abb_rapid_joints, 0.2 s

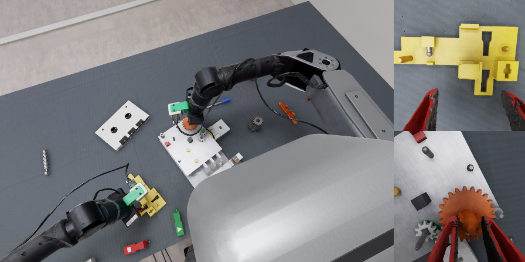R joints 33 161 -79 -15 -75 9, 462 -26 126, 12 23 -97, 96 -27 6, 19. L joints -14 112 -37 30 68 -6, 271 263 70, 9 -24 -97, -95 -32 -1, 53. Camera 169 76 773, 34 -15 -93, -40 -91 0
T_ROB_R: MoveAbsJ [32.8,160.8,-78.6,-14.9,-74.6,8.9], vmax, fine, tool0;
T_ROB_R: g_MoveTo 18.9;
T_ROB_L: MoveAbsJ [-14.0,111.8,-37.2,30.4,67.7,-6.3], vmax, fine, tool0;
T_ROB_L: g_MoveTo 53.4;

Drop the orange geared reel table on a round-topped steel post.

T_ROB_R: MoveAbsJ [29.9,160.7,-79.5,-16.9,-73.7,8.5], vmax, fine, tool0;
T_ROB_R: g_MoveTo 0.0;
T_ROB_L: g_MoveTo 54.5;
